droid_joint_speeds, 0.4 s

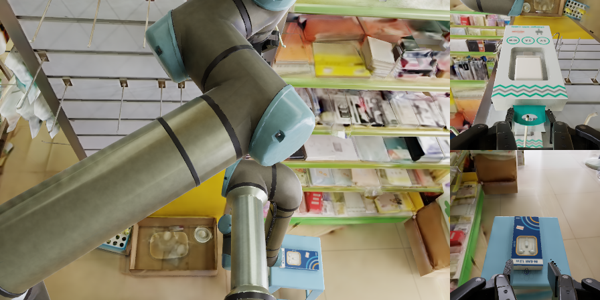R joints 84 14 94 -197 -135 -88, 381 -371 663, -9 -71 -70, -99 12 0, 45. L joints 30 -86 76 -99 -62 -55, 518 -106 1623, 54 0 -84, 0 100 0, 39. Camera -4 -13 2081, 52 -11 -85, -6 -99 9

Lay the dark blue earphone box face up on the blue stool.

[0.00, 0.00, 0.00, 0.00, 0.00, 0.00, 0.49, 0.05, 0.04, 0.01, -0.07, -0.02, 0.05, 1.00]
